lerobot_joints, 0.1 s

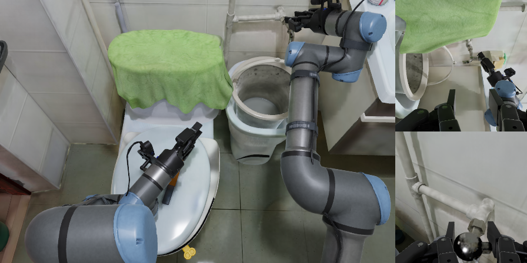R joints -99 -148 -26 -46 126 -28, 973 -357 765, 70 49 -52, 58 -81 2, 40. L joints -87 -117 -130 68 52 -91, 568 -38 680, 82 -58 0, -1 0 100, 40. Camera 113 -49 1523, 47 1 -88, 2 -100 0
{"right_j1.pos": -98.9, "right_j2.pos": -148.2, "right_j3.pos": -25.8, "right_j4.pos": -45.6, "right_j5.pos": 126.4, "right_j6.pos": -28.2, "right_grip.pos": 46, "left_j1.pos": -87.0, "left_j2.pos": -117.3, "left_j3.pos": -130.2, "left_j4.pos": 67.7, "left_j5.pos": 51.7, "left_j6.pos": -91.1, "left_grip.pos": 46}

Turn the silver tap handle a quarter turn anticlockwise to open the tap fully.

{"right_j1.pos": -99.8, "right_j2.pos": -149.8, "right_j3.pos": -21.7, "right_j4.pos": -49.1, "right_j5.pos": 126.5, "right_j6.pos": -28.0, "right_grip.pos": 42, "left_j1.pos": -87.0, "left_j2.pos": -117.3, "left_j3.pos": -130.2, "left_j4.pos": 67.7, "left_j5.pos": 51.7, "left_j6.pos": -91.1, "left_grip.pos": 46}
